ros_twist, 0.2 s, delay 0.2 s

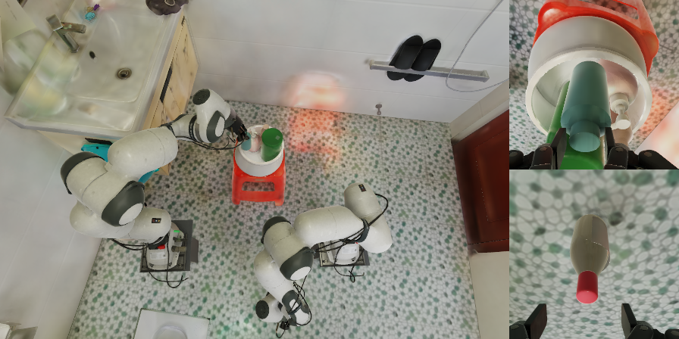R -377 -197 213, -16 -47 -87, 94 -33 0, 74. L 408 17 680, 9 -39 -92, 97 23 0, 40. Camera -183 -12 1727, 37 -1 -93, -3 -100 0

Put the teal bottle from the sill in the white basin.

right_twist: {linear: {x: -0.010, y: -0.046, z: -0.094}, angular: {x: 0.00, y: 0.00, z: 0.00}}
right_gripper: {position: 0.058}
left_twist: {linear: {x: 0.000, y: 0.002, z: -0.127}, angular: {x: 0.00, y: 0.00, z: 0.00}}
left_gripper: {position: 0.002}
